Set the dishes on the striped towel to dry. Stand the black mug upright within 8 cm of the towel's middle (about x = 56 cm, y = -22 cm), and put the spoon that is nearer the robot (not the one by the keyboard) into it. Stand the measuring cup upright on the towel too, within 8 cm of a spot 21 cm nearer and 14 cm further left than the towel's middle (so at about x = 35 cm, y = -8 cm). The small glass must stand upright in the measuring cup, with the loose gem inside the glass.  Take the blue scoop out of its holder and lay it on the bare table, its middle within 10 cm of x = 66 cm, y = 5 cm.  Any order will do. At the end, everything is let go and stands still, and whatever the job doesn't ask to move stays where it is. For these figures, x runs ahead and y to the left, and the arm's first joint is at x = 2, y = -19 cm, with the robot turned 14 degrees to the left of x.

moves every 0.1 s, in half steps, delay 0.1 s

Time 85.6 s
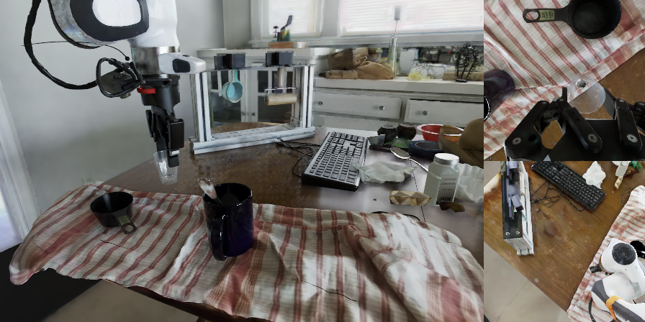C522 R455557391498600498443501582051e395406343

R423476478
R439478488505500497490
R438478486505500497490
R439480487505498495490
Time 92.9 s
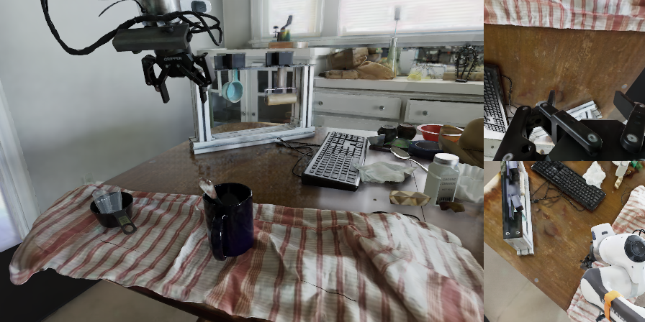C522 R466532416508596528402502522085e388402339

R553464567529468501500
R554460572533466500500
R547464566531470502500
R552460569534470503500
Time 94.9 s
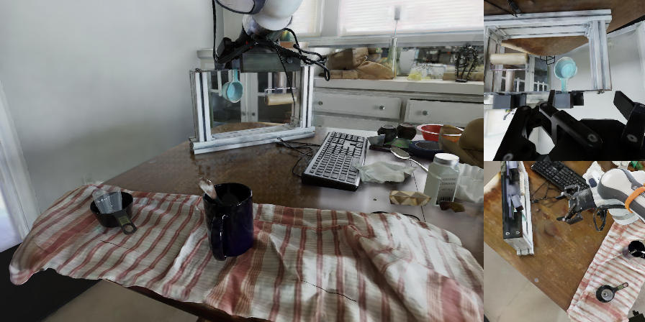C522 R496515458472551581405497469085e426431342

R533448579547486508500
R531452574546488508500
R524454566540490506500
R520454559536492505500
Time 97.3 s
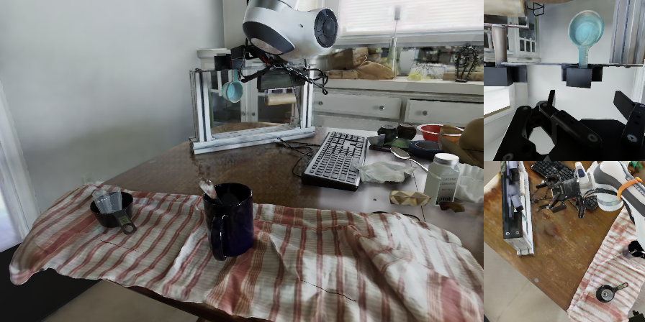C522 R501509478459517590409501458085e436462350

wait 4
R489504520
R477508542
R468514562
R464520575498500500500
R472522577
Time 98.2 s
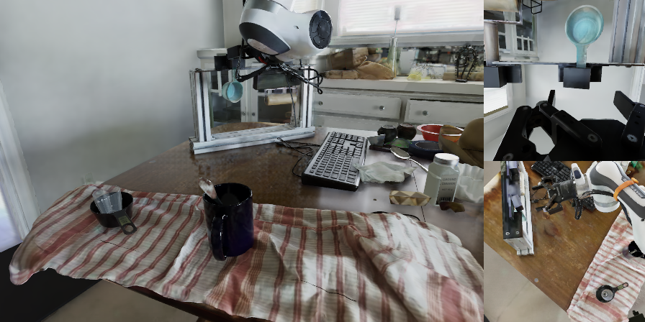C522 R497509482457516589410501457085e435463352

R479520573
R490516562
R497514553
R504510542
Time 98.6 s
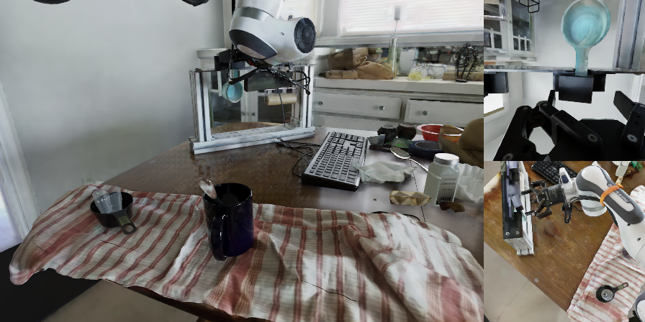C522 R491511491456516588410502456085e433466357

R506508534
R510508525
R510506519
R511506515
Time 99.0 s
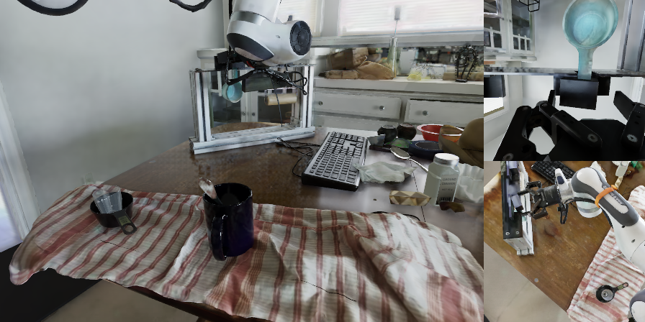C522 R490511495457516589410502456085e432468360

R511506513e494522515
R511506513496504501460e494522515
R509506513496504501460
R505508512496502501460
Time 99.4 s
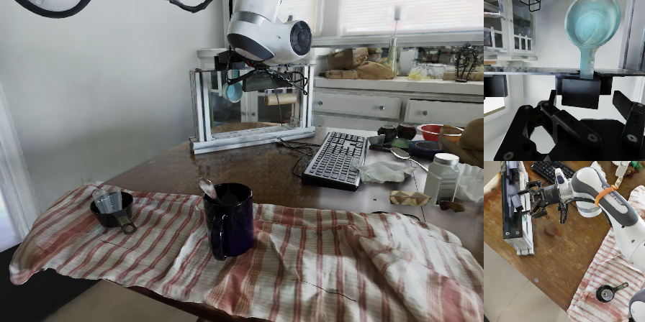C522 R491511495457516589410502457077e432469360

R504508509496500499460
R502504507498500500460
R501504502498500500460
R500504498500500500460
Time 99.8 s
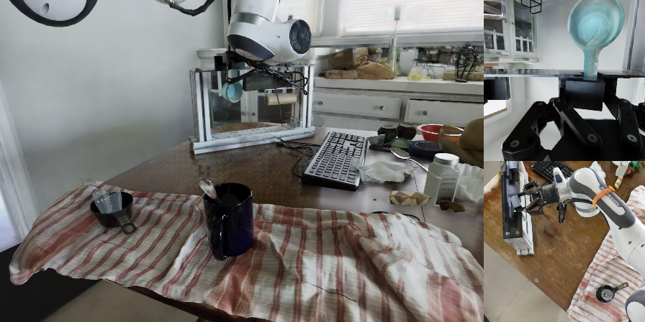C522 R492512497458517589410501457058e431471362

R499504498500500500460
R497504497
R497504497
R497504497
R497504497
R502498484
R507490471
R519490443
R528490416
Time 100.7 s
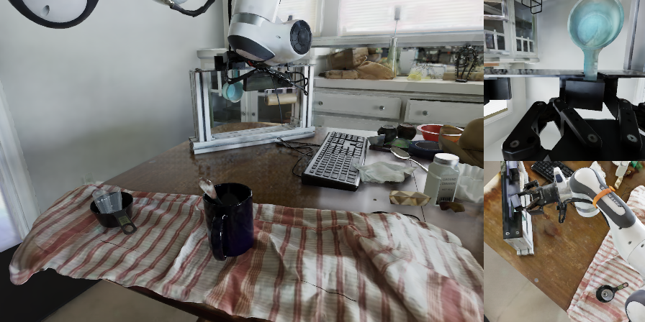C522 R492512496458517589409500458058e432471361

R522490423
R515496411493494496490
R503502406487490493490
R492496426489488493490
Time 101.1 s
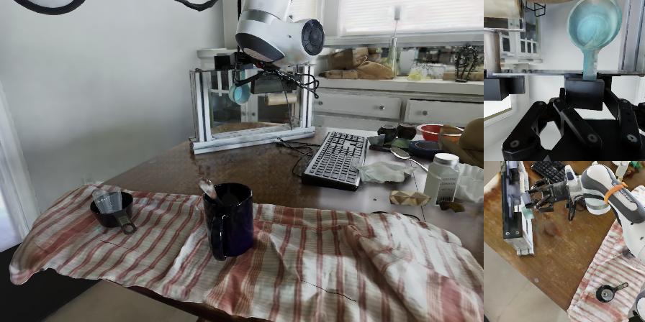C522 R498513486460518590409500459058e435468356

R485500430480486489490
R476508434473482485490
R469516434464480480490
R467520434460478479490
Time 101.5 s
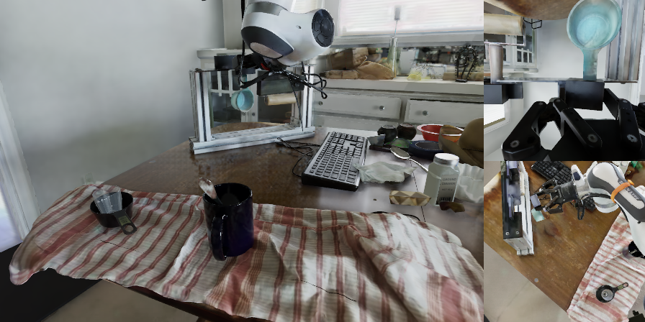C522 R498517478457528586411501455058e436463352

R469522436456478476490
R468524438456478476490
R468524440455480476490
R466526440455480474490
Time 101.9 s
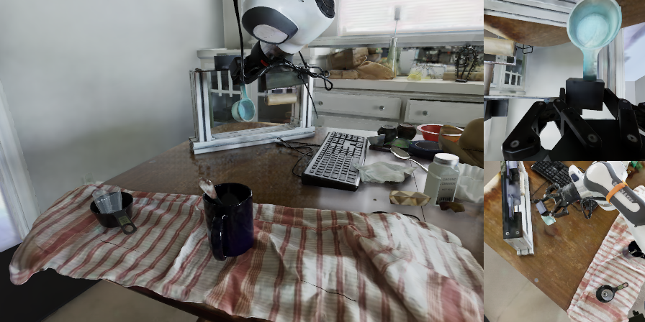C522 R496523471454549574416503446058e434457353

R466526438455480474490
R469526436456480472490
R471528437456482470490
R471528437457482468490
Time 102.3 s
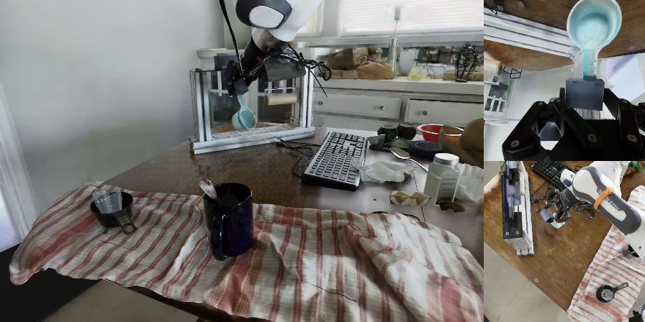C522 R492530465456569557423502437058e430451356

R473528437459484467490
R473528435459484467490
R476528434461484465490
R476526432462486463490
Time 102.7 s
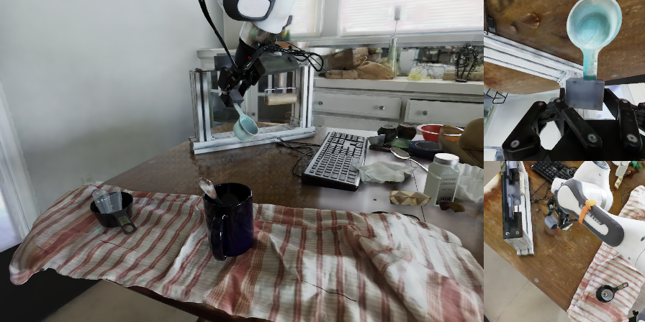C522 R488538459464585537430502429058e425445360

R477526430462486461490
R475524430464486462490
R473524427464486462490
R473524427467486461490
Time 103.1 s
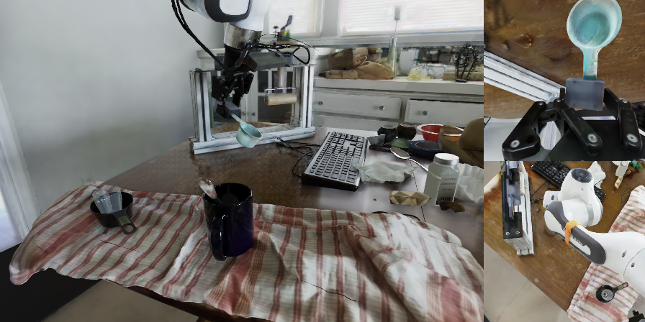C522 R486545454479596519438502422058e419439364

R476526426467486461490
R474528425469486459490
R476534424471488460490
R476538424472488458490
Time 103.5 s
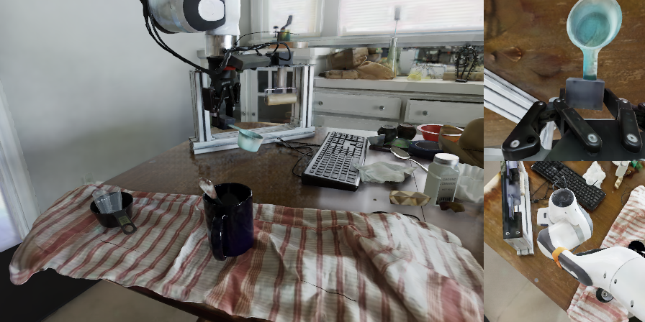C522 R483553448499600502446501416058e411434368

R476548424474488458490
R476554426476488459490
R483534438483494471490
R489540446488496476490
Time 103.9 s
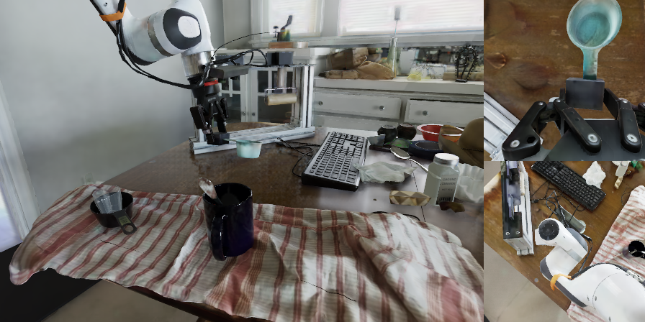C522 R479563441521597489455500411058e404432373

R500542452491498479490
R505548456491500479490
R508540463494502484490
R507538471497504489490
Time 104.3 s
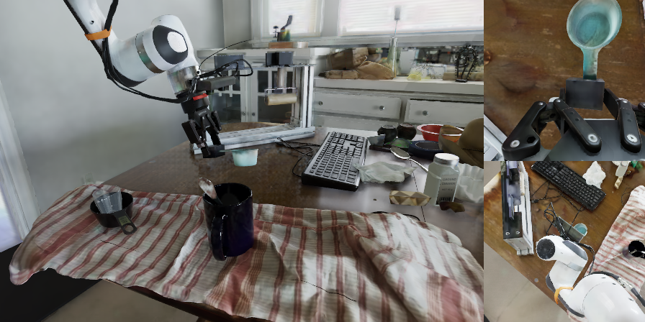C522 R476570437532594485459499409058e399434378

R512528476498504493490
R516524477499506496490
R518518478499506496490
R520514480499506496490
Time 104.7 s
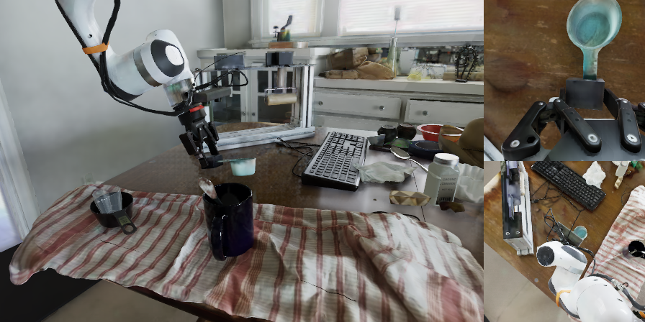C522 R475577436534593484460499408058e398437380

R519508484499506496490
R520506487501506496490
R519506488501506496490
R522508487501506496490
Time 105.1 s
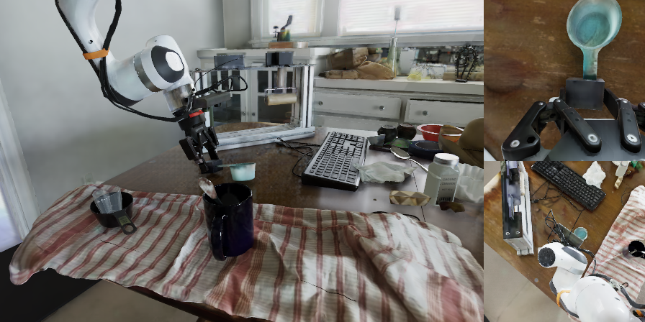C522 R475579435534593484461499408058e398439381

R522510487499506496490
R522508487499506496490
R520506487499508496490e511508499
R520504485501508496490e511504497
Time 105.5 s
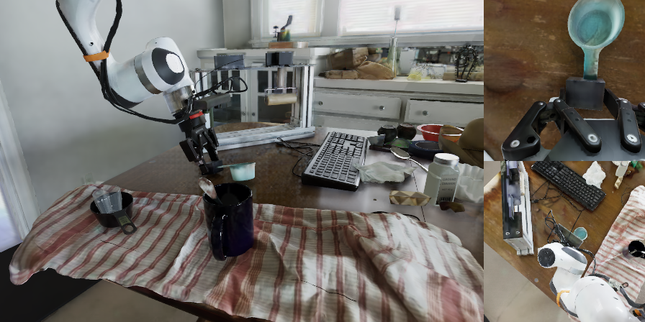C522 R475581436535593484461499408058e398440382

R520500485500508498490
R519500484500508498490
R519500484500508500490
R518500486
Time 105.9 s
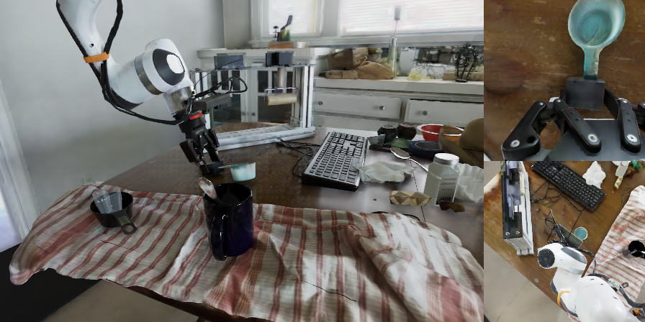C522 R475581435536592484460500408058e399440382

R513500489
R506500493
hold
R494500500
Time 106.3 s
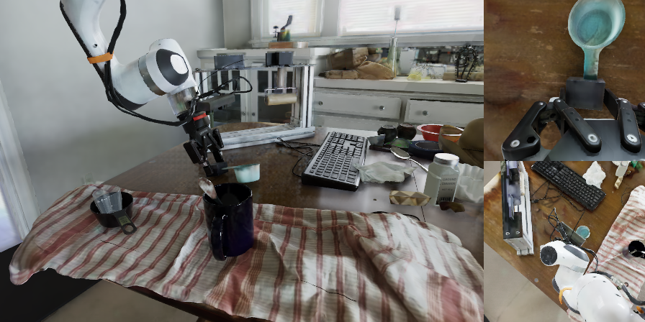C522 R478581434535592484458500409058e400440381

R493500502
R494500500
R496500501
hold
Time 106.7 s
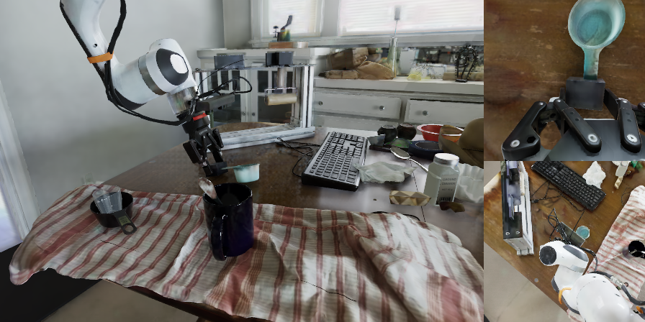C522 R478581434535592483457500410058e400440381

hold
hold
R498500500500498500521
R498498500500498500521
R498498500500498500521
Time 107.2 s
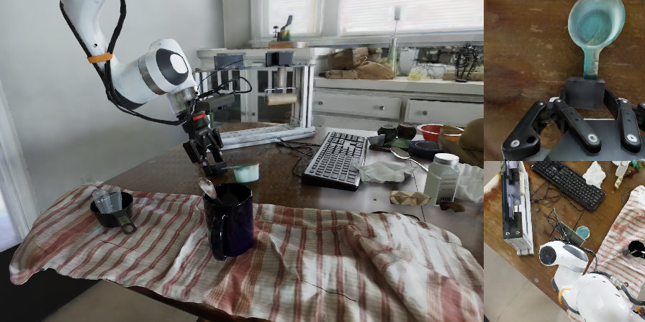C522 R478581434535592483457499409061e400440381

R499498498500500500514
R503472497500500500505
R503448497
R500414494501500502500
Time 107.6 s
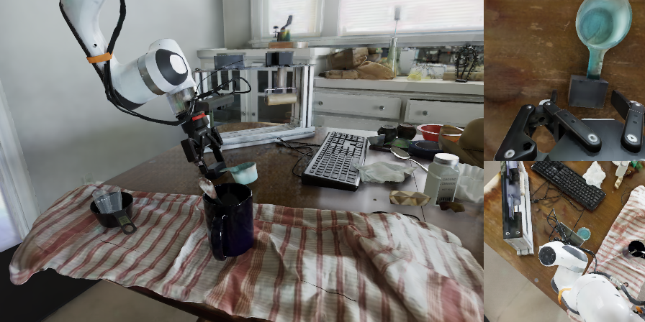C522 R477581434535592483458499409079e400440381

R493384488503500505500
R474368473510498519506
R455362458515498531506
R442370446518498542505
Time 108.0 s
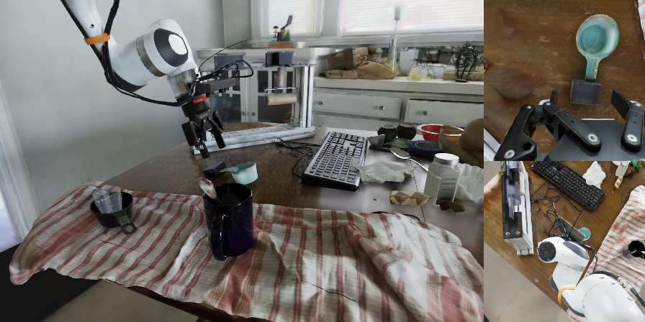C522 R478568435533593485457501410082e399432376

R435376438521498547500
R430382437521498547500
R427388438523496547500
R440422454516496533500
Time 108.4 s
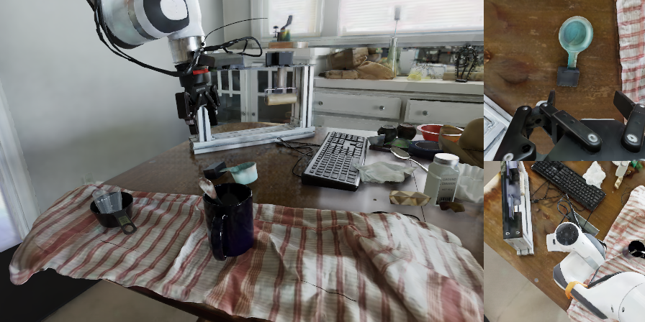C522 R472551428512599494456500410085e401419361

R455452468510496519500
R466480481506496510500
R469498492502496507500
R476502496502498507500
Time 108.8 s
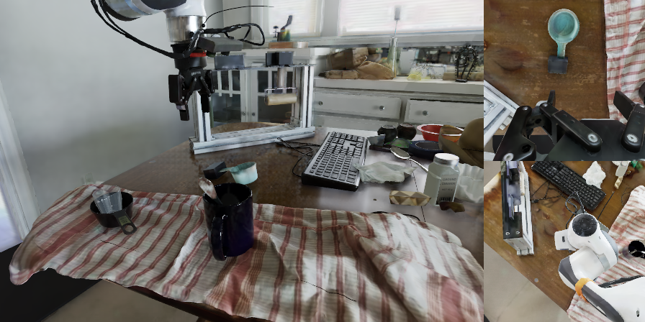C522 R468543424502600499457500410085e399412353

R483498494
R489496493
R495494495
R497492495
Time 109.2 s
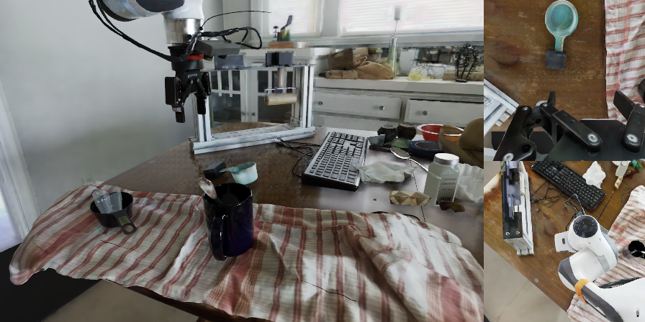C522 R466544424500600500458500409085e399412353

R499494498
R500496498
hold
hold
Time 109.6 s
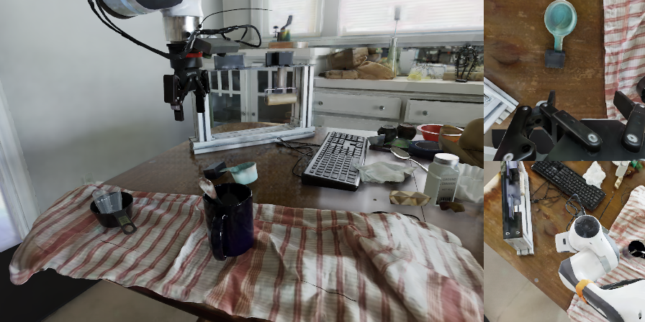C522 R466543424500600500458500409085e398411352

hold
hold
hold
hold
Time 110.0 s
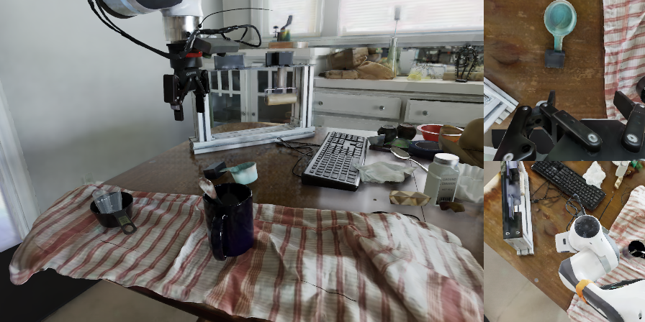C522 R465543424499600500458500409085e398411352

hold
hold
hold
hold
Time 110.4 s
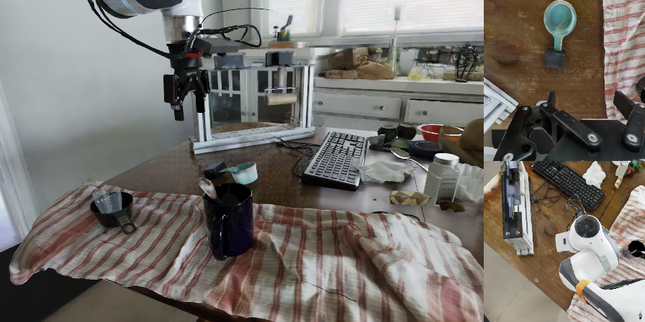C522 R466543423500600500458500409085e398411352

hold
hold
hold
hold
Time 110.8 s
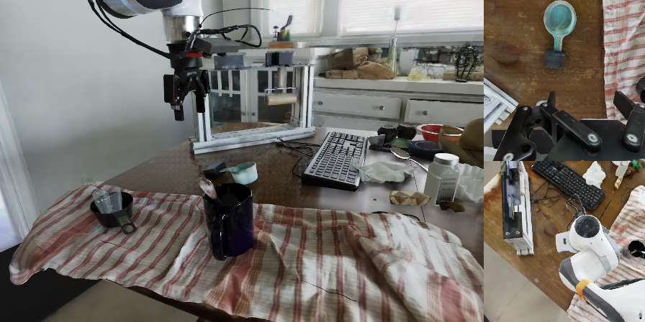C522 R466543423500600500458500409085e398411352

done
